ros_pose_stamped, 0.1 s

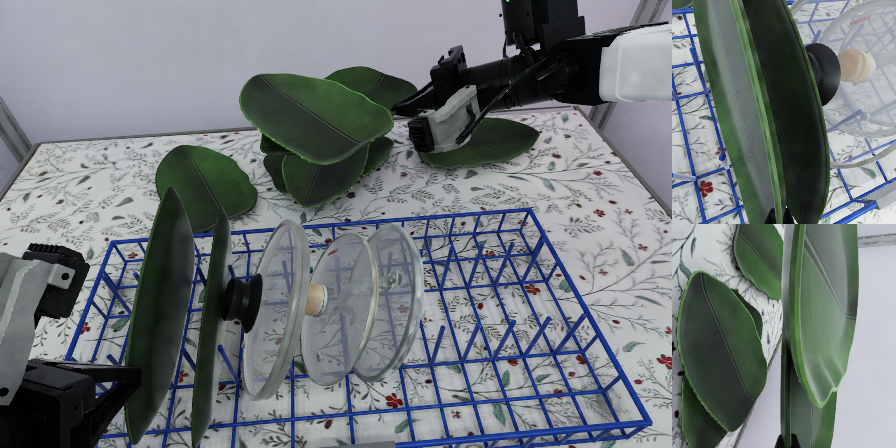R 530 -115 182, 38 83 -41, 26 33 91, 2. L 183 161 162, 63 -39 -67, -34 -91 22, 3. Camera 37 -11 486, 69 -1 -73, -6 -100 -3
right_pose: {position: {x: 0.5298, y: -0.1152, z: 0.1817}, orientation: {x: 0.222, y: 0.810, z: 0.535, w: 0.090}}
right_gripper: {position: 0.0021}
left_pose: {position: {x: 0.1835, y: 0.1610, z: 0.1625}, orientation: {x: 0.907, y: -0.116, z: 0.368, w: 0.170}}
left_gripper: {position: 0.0034}

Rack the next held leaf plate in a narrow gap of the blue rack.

right_pose: {position: {x: 0.5296, y: -0.1151, z: 0.1817}, orientation: {x: 0.222, y: 0.810, z: 0.535, w: 0.089}}
right_gripper: {position: 0.0000}
left_pose: {position: {x: 0.1885, y: 0.1544, z: 0.1431}, orientation: {x: 0.897, y: -0.107, z: 0.382, w: 0.196}}
left_gripper: {position: 0.0000}
